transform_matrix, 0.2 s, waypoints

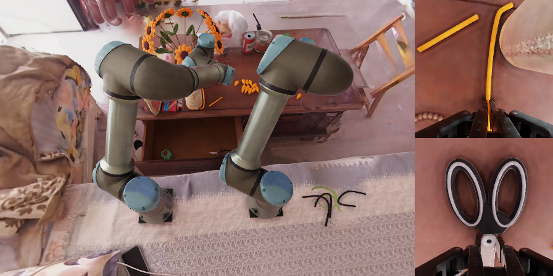R 674 -401 459, 31 14 -94, -41 91 0, 26. L 637 9 459, 5 9 -99, -11 99 9, 4. Camera -191 3 1409, 47 0 -89, -5 -100 -2
right matrix: -0.859 -0.407 0.310 0.674 -0.383 0.913 0.137 -0.401 -0.339 -0.001 -0.941 0.459; gripper: 0.026
left matrix: -0.993 -0.109 0.052 0.637 -0.104 0.990 0.095 0.009 -0.062 0.089 -0.994 0.459; gripper: 0.004

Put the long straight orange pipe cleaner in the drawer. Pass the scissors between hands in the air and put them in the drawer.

right matrix: -0.858 -0.407 0.313 0.668 -0.383 0.914 0.136 -0.402 -0.341 -0.004 -0.940 0.476; gripper: 0.000
left matrix: -0.993 -0.101 0.059 0.626 -0.095 0.991 0.089 -0.010 -0.067 0.083 -0.994 0.488; gripper: 0.000
